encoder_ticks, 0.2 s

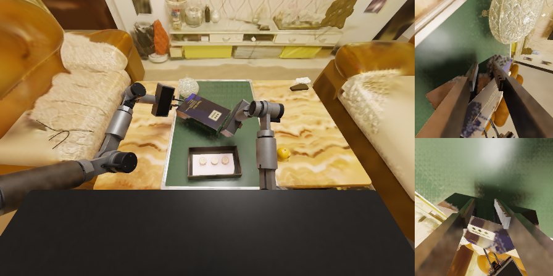R joints 131 -119 -78 -74 -21 82 118, 617 -106 96, 48 17 -86, -79 51 -34, 32. L joints -128 -106 89 -59 -22 60 -52, 766 145 100, 53 -57 -62, 53 -34 77, 23. Torso joints 321. Base. Camera 146 -1 696, 53 -1 -84, 0 -100 1
3535,697,1158,1207,1812,2987,3387,32,588,844,3056,1372,1793,2730,1461,23,321,0,0,2048

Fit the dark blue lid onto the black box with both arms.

3535,697,1158,1207,1811,2987,3387,32,588,844,3056,1372,1793,2730,1461,22,321,-10,0,2048
